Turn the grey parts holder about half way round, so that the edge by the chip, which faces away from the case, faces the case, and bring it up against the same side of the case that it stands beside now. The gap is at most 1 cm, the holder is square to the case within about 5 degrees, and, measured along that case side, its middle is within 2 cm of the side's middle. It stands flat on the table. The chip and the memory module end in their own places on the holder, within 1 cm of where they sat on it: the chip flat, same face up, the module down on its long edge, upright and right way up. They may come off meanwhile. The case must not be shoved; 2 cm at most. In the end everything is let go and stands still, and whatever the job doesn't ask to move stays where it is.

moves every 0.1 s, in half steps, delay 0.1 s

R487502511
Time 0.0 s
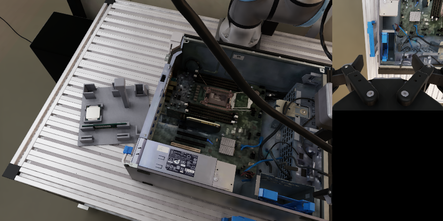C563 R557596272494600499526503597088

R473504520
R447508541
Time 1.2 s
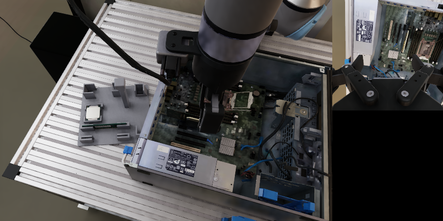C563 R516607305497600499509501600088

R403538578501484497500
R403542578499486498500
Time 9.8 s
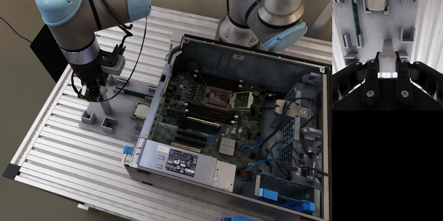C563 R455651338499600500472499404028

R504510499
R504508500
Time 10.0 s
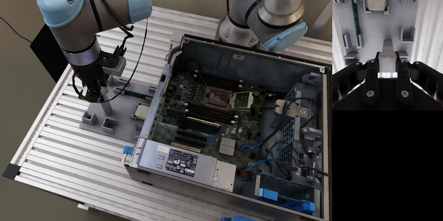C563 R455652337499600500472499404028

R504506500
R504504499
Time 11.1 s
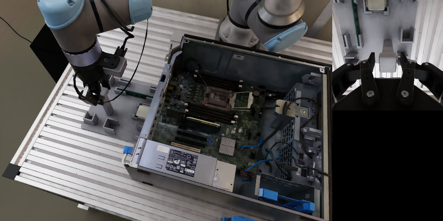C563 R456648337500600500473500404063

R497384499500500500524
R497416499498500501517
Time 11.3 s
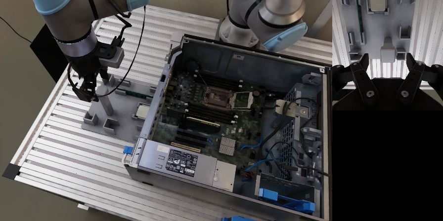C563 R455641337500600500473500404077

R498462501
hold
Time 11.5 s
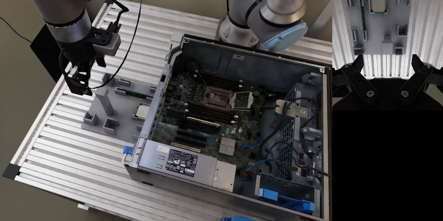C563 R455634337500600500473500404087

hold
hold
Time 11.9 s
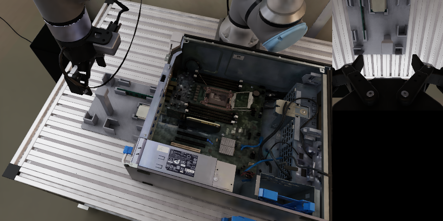C563 R455634337500600499473499404087

hold
hold
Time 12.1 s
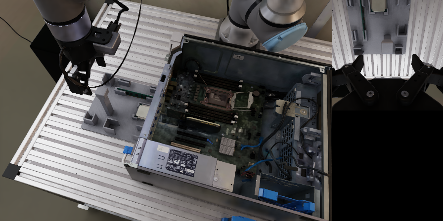C563 R455634337500600499473499404087

hold
hold
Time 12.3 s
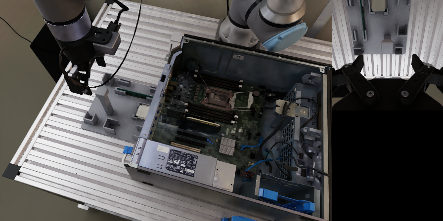C563 R455634337500600499473499404087

hold
hold
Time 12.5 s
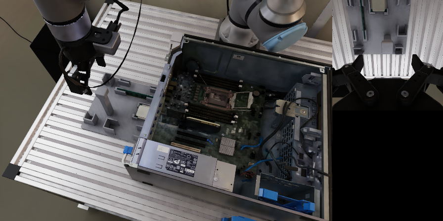C563 R455634337500600499473499404087

hold
hold
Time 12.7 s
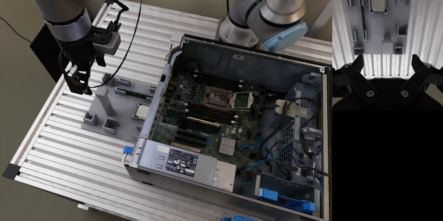C563 R455634337500600499473499404087

done
